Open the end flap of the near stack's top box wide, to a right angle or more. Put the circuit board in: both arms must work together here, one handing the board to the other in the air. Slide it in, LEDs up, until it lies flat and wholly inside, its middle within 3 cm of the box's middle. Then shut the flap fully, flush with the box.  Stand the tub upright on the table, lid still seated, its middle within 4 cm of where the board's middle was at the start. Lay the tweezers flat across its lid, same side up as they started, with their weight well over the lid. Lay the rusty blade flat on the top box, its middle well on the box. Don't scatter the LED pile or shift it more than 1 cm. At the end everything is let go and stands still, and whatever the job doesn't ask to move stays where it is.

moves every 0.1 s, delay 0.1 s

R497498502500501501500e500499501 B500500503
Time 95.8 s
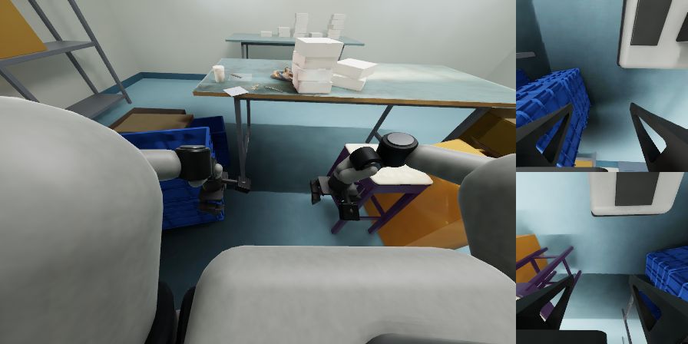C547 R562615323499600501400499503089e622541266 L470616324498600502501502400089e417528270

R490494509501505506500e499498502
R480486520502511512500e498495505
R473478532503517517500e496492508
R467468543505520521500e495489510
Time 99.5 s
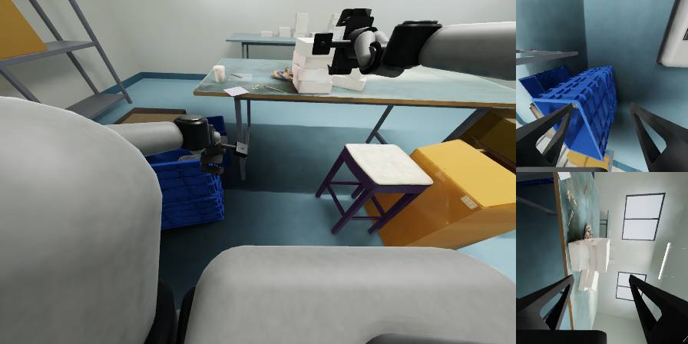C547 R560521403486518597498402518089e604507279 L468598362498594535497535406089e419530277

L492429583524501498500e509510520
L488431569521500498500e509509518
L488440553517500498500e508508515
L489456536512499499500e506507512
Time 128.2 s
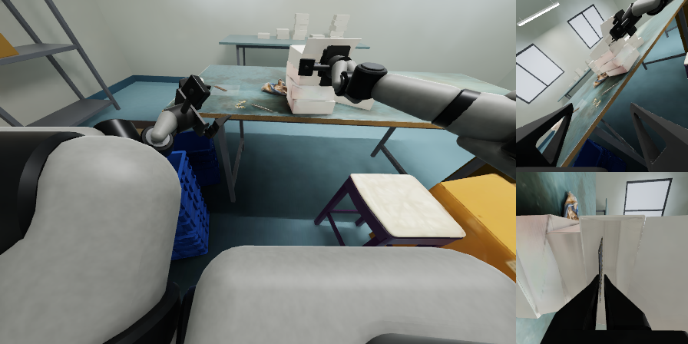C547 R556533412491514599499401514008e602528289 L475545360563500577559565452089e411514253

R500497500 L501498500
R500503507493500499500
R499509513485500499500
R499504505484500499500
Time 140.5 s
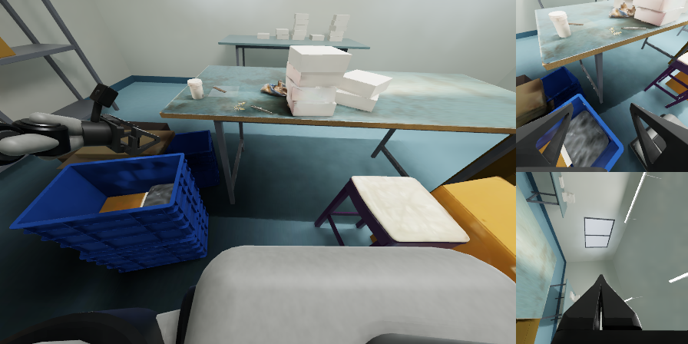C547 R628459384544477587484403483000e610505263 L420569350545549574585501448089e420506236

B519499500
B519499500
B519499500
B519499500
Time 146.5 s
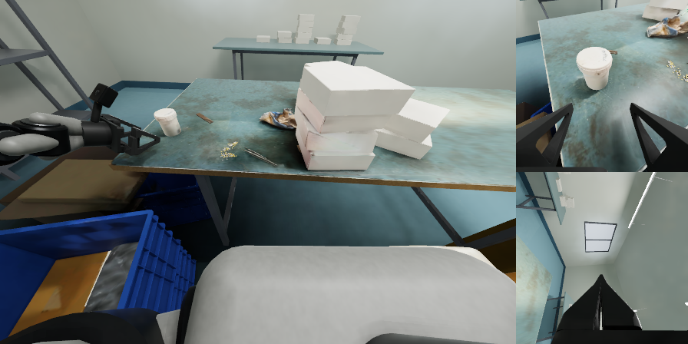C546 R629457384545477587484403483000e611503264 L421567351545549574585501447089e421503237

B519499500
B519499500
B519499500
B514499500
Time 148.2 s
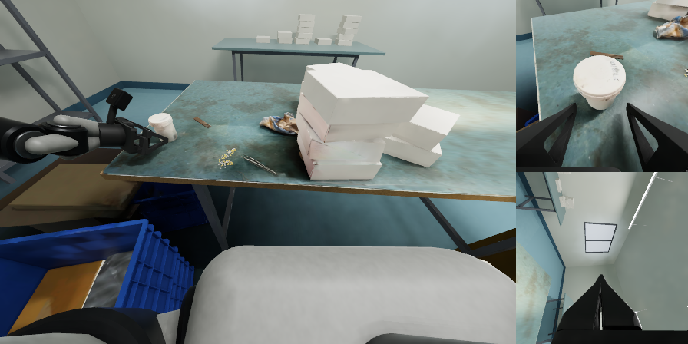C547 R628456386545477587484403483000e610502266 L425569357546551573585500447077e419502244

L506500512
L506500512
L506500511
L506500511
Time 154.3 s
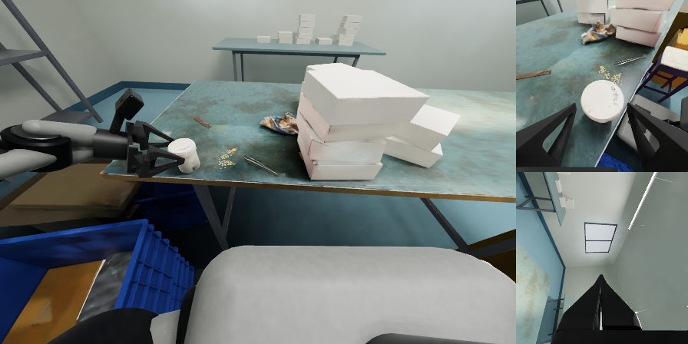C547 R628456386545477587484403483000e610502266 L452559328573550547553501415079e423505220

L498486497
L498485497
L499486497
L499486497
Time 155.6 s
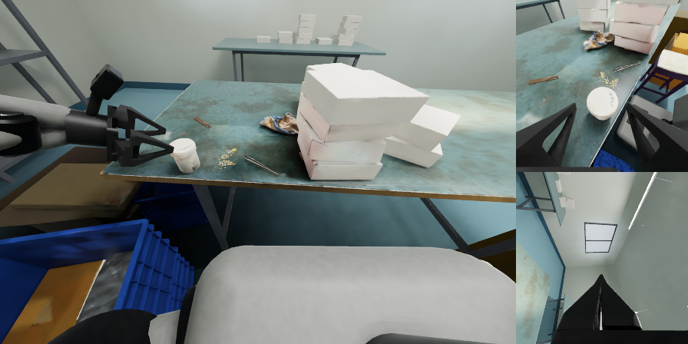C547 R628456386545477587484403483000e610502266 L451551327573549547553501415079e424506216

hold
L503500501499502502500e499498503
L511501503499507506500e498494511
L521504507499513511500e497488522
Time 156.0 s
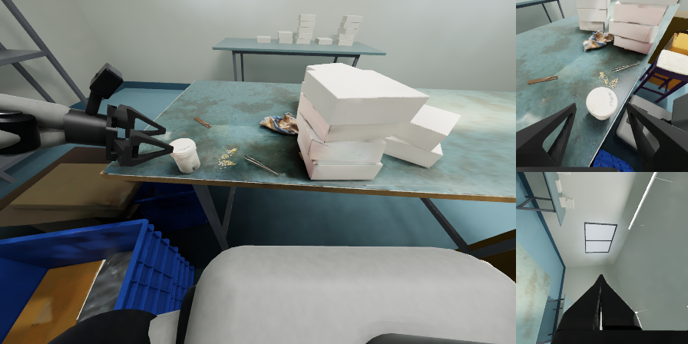C547 R628456386545477587484403483000e610502266 L451551327573551545552501415079e424505217

L532509508498519516500e497483534
L540513508497524519500e499480543
L546513509499529522500e503477550
L548513509500531524500e508477554
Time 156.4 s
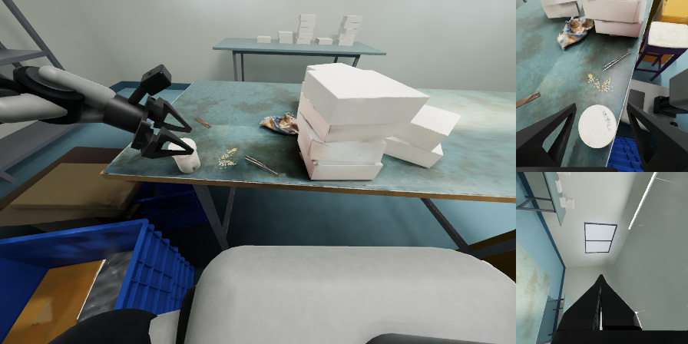C547 R628456386545477587484403483000e610502266 L464554330569568524526508404079e423499229

L552513506500533524500e513478556
L552515504500534523500e518480557
L550518501501533522500e523483554
L548518499501531520500e525487550
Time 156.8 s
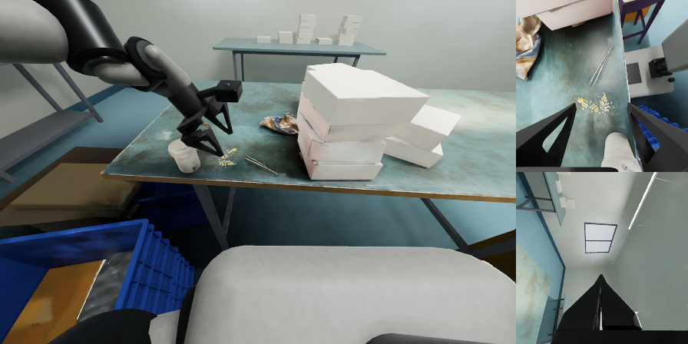C547 R628456386545477587484403483000e610502266 L484558332547588498478510403079e429491250

L543516497501528517500e526491543
L536514497501523513500e524494535
L527512497501518510500e519496526
L517507498501511506500e512498516
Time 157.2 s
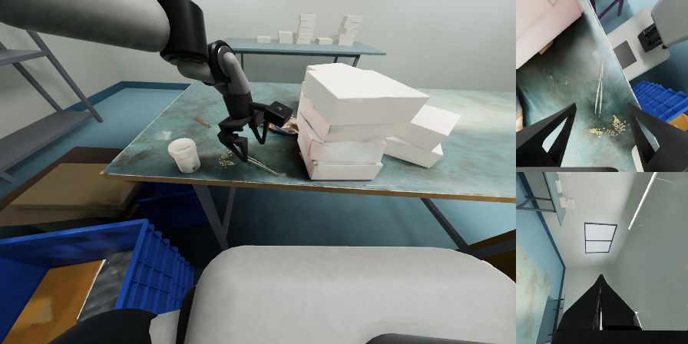C547 R628456386545477587484403483000e610502266 L501564331521597487442502418079e438487266

L507504499500505502500e505500507
L501503500
L499502501
L499502501
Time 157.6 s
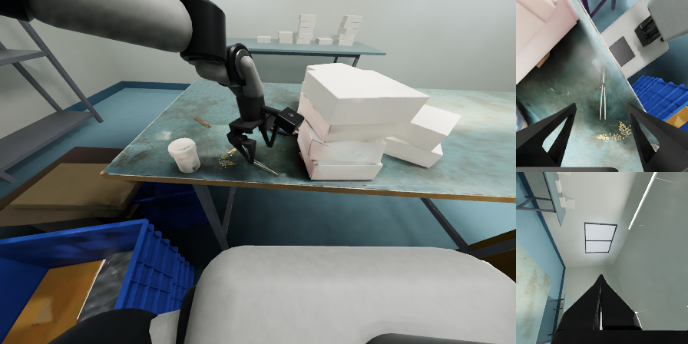C547 R628456386545477587484403483000e610502266 L503565330519597487439501420079e440486269

L500502501
L500502501
hold
hold
hold
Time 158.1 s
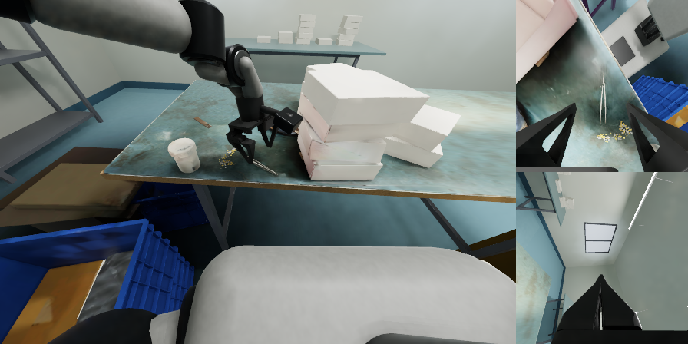C547 R628456386545477587484403483000e610502266 L503565331519597487439501421079e440486269

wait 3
L501505498500500500492
L502509496500500500492
L502511494500500500485
L503511494500501500485
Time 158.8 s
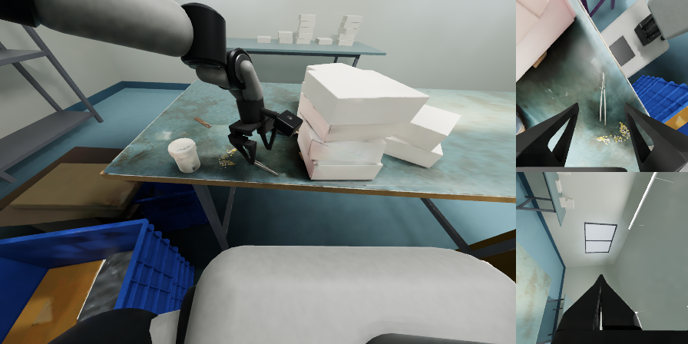C547 R628456386545477587484403483000e610502266 L503567330519597486438501421068e440487269

L502510497500500500485
L501511498500499500485
L500510498500499500485
L500508499500499501488
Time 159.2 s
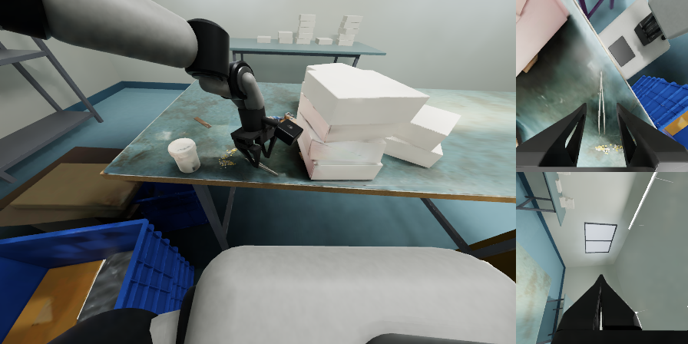C547 R628456386545477587484403483000e610502266 L503571329519597486438501422040e441487271

L501506500500499501495
L501506500
L499506500
L499505500
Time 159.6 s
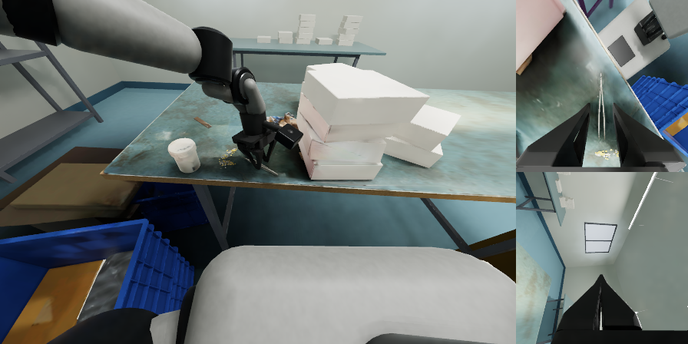C547 R628456386545477587484403483000e610502266 L504572328518597486437500422034e441488271

L500505500
L500505500
L499504500500499500492
L499502500501499500492
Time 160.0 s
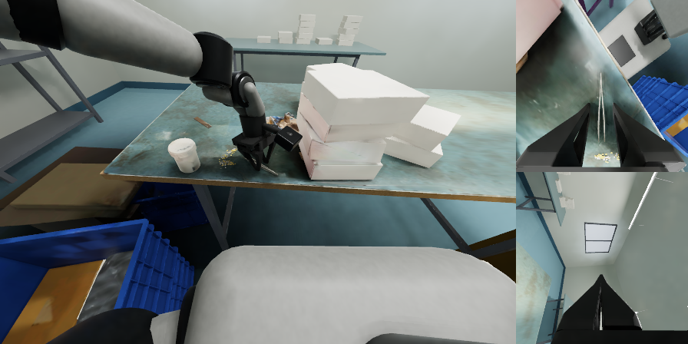C547 R628456386545477587484403483000e610502266 L504574329518597486438500422032e441488272

L500501500501499500485
L500501499500499500485
L499500500500499500488
L499500500500499500494
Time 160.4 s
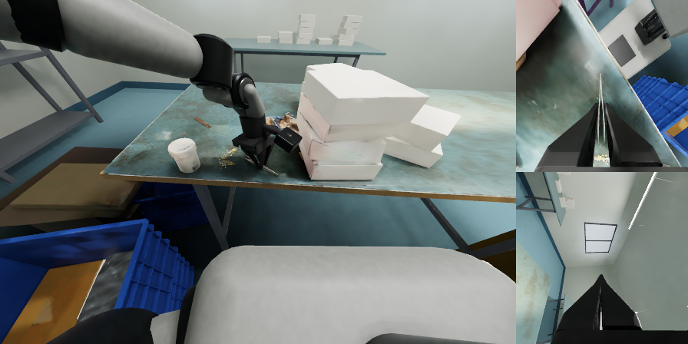C547 R628456386545477587484403483000e610502266 L504574329518597486438500422010e441488272

hold
hold
hold
hold
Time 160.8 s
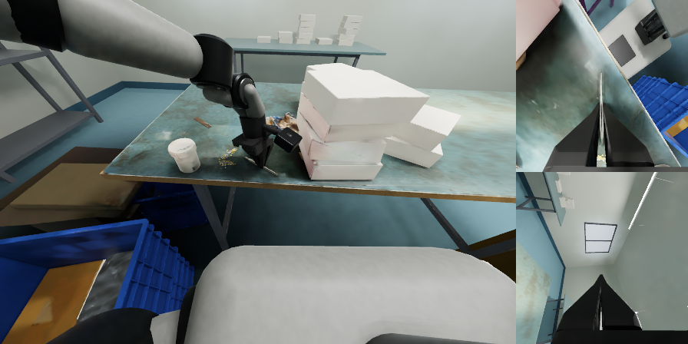C547 R628456386545477587484403483000e610502266 L504574329518597486438500422005e441488272

L500495501
L500489502
L500485502
L500483503
L500483503
L500484502
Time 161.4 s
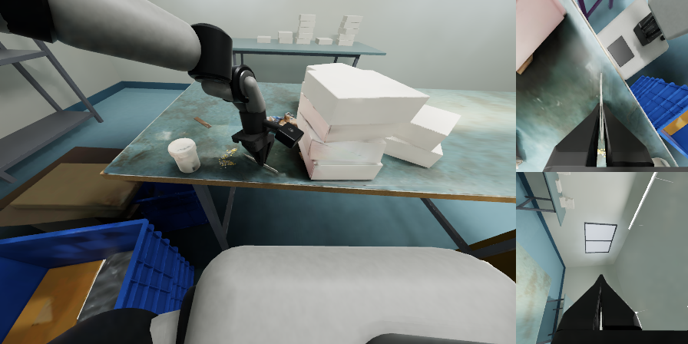C547 R628456386545477587484403483000e610502266 L504571328518597485438499422005e441487271

L500483503
L500483503
L500483503
L501483502
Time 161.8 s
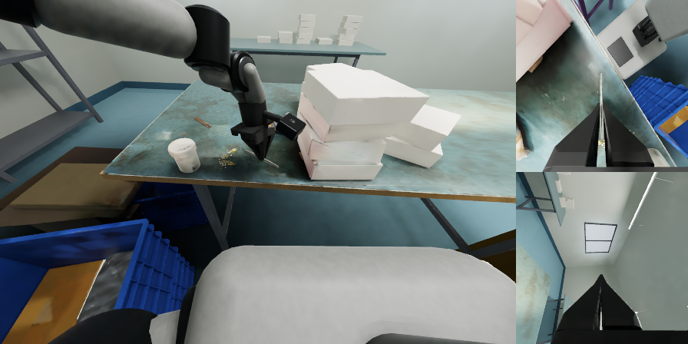C547 R628456386545477587484403483000e610502266 L504566328518597485438499421005e441486269

L501488502
L501492502
L500495502
L500495502
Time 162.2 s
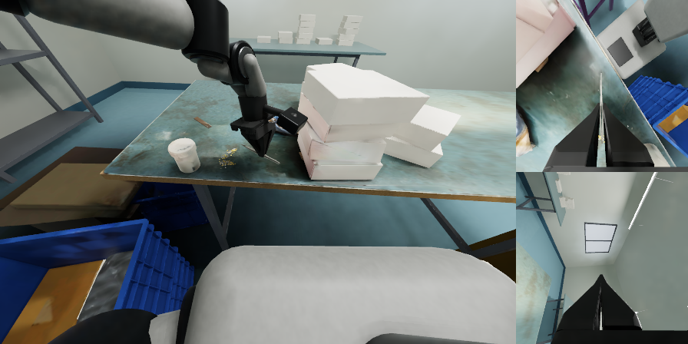C547 R628456386545477587484403483000e610502266 L504564328518597486439500421005e441486268

L500495502
L500495501
L501496501
L501498501
hold
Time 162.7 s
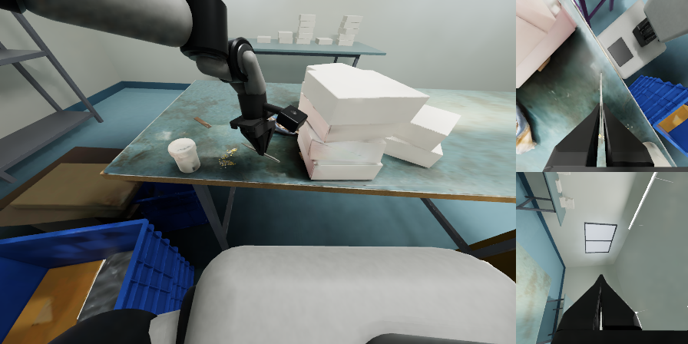C547 R628456386545477587484403483000e610502266 L504563329518597486438500421005e440486267

L487495503500499500500e495500493
L453484509501494500500e485502477
L411472512501488500500e475505457
L385470505501485500500e472509446
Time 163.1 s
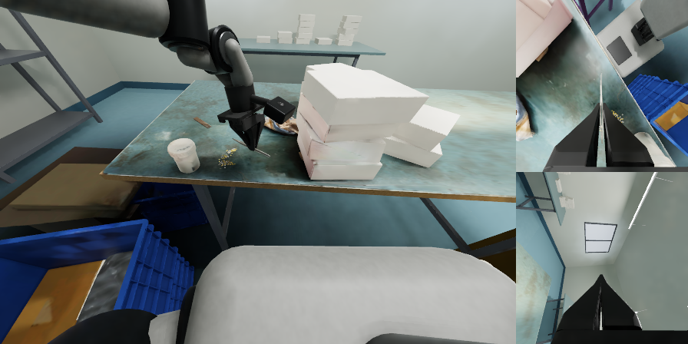C547 R629456386545477586484403483000e610502266 L487557331519597486443500418005e436487259

L392475492501486500500e476512448
L429486487501491500500e485510464
L471495492500496500500e494505484
L496501497
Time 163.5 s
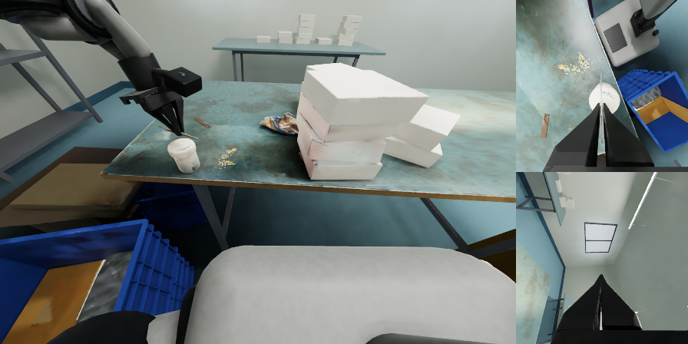C547 R628456386544477587484403483000e610502266 L456549329522597491455502411005e429490245

L501502499
L501502499
L501502499
L501502499
L501502499
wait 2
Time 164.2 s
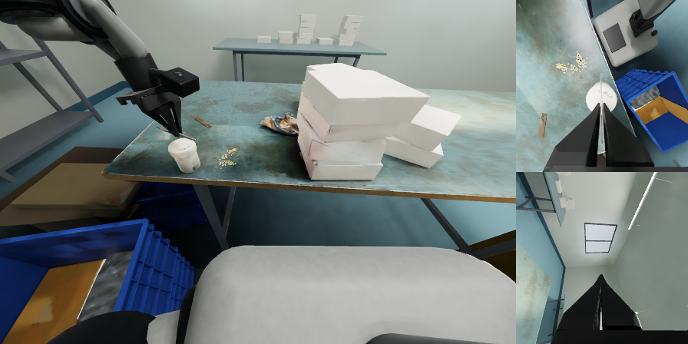C547 R628456386545477587484403483000e610502266 L456549328521597490455501411005e429490244

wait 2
L498505501
L497510503
L498512502
L499511502
L500508501
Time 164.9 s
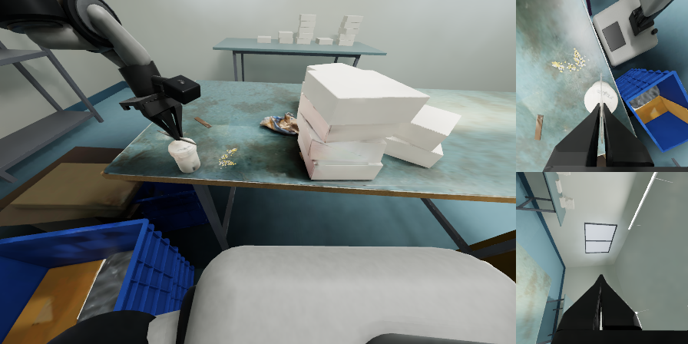C547 R628456386545477587484403483000e610502266 L455553329520597490455500411005e428490245

L501507500
L501506499
L500505500
L500504500501501500522
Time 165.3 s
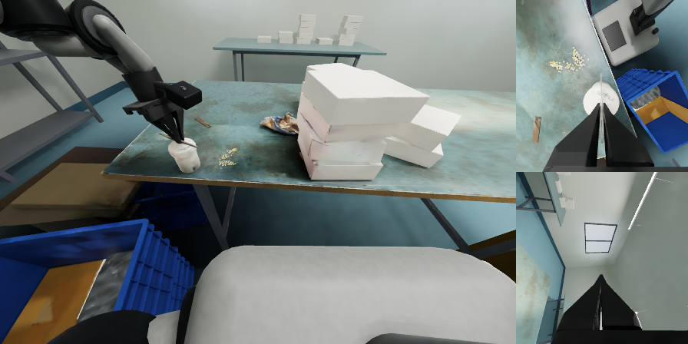C547 R628456386545477587484403483000e610502266 L455554329520597490455500411005e428490246

L500503500500501500522
L501502500500501499513
hold
hold
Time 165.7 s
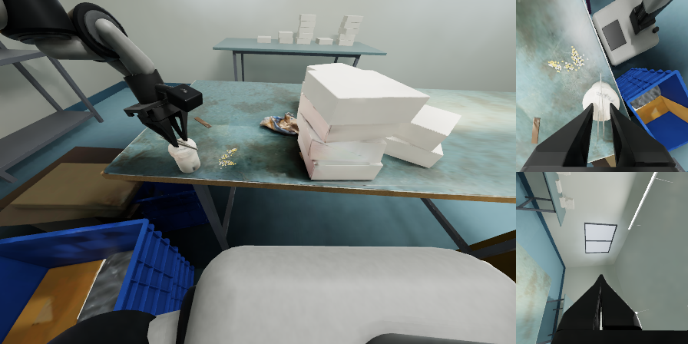C547 R628456386545477587484403483000e610502266 L455555328520597490455500411025e428490246

hold
hold
L500494501500500500521
L500488501500499500521
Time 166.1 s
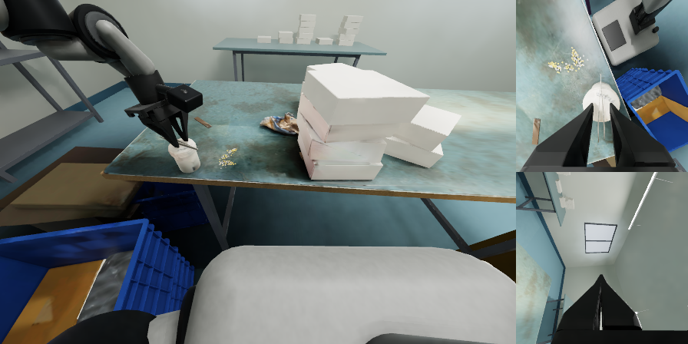C547 R628456386545477587484403483000e610502266 L455555328520597490454500411030e428490246

L500485501500499500512
L500485501
L499486501e507494498
L500486501e507494498
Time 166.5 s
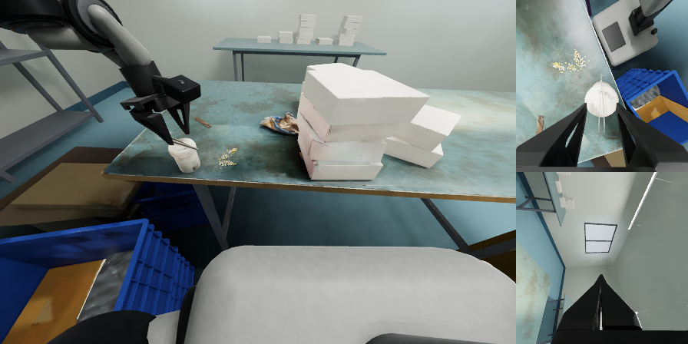C547 R628456386545477587484403483000e610502266 L455552329521597490455500411045e429490245

L500490501
L501494501
L500497500
L500497500
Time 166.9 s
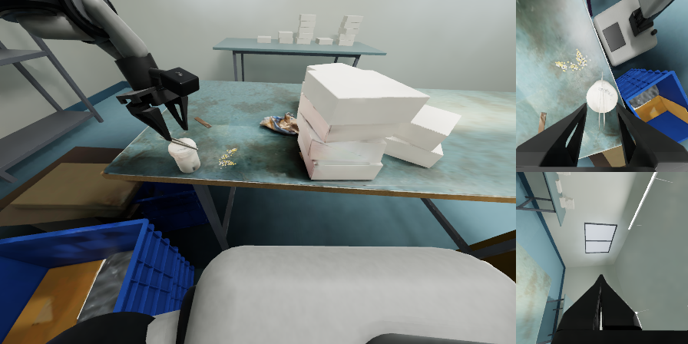C547 R628456386545477587484403483000e610502266 L455549329521597490455500411045e430489245

L501497500
L501497500
L501497500
L500498500
hold
L498500504501501501500e500500503
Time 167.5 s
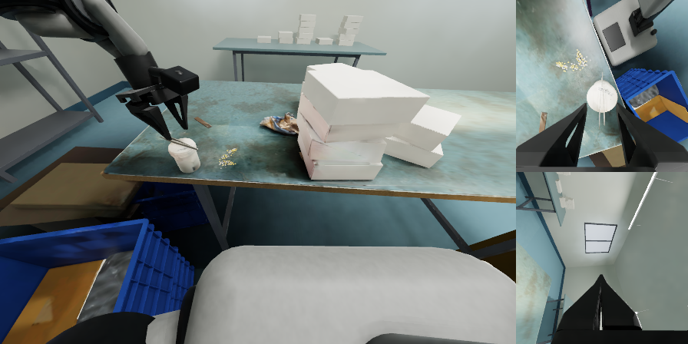C547 R628456386545477587484403483000e610502266 L455549329520597490455500411045e430488246

L493501517503502505500e501499512
L487504534506504510500e504499526
L484510547507506514500e506500539
L485513559508508515500e507504549
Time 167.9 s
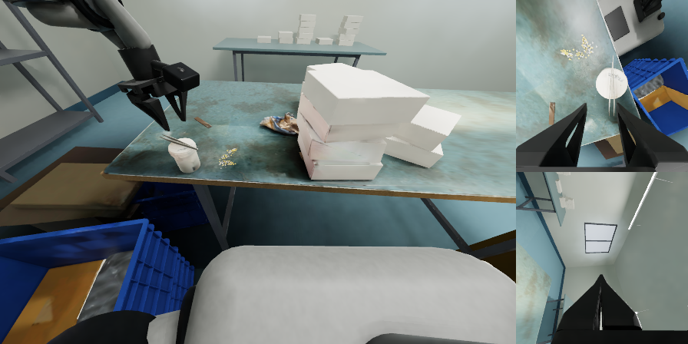C547 R628456386545477587484403483000e610502266 L451548338510599496451501413045e431488252

L489517566508510515500e509510555
L494524568508510514500e511516557
L498530565507510512500e512522556
L503533560506510510500e512526552
